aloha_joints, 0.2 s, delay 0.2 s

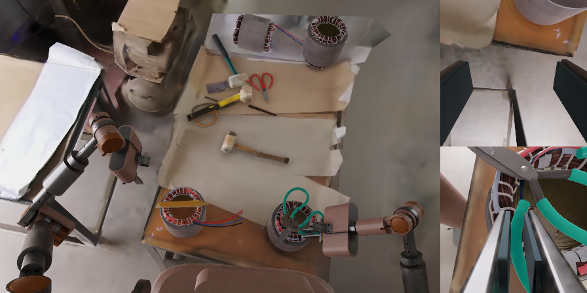R joints 109 -63 -98 -113 69 103 -50, 299 -216 175, 7 61 -79, 100 -9 1, 8. L joints -124 -68 126 -112 -53 115 35, 443 308 210, -4 -19 -98, -100 0 5, 56. Camera -12 50 1329, 45 1 -89, 7 -100 2
[-2.157, -1.182, 2.205, -1.961, -0.932, 2.003, 0.607, 0.71, 1.896, -1.102, -1.703, -1.978, 1.206, 1.797, -0.873, 0.11]

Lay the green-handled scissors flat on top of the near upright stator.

[-2.157, -1.182, 2.205, -1.961, -0.932, 2.003, 0.607, 0.72, 1.895, -1.102, -1.702, -1.978, 1.206, 1.796, -0.874, 0.33]
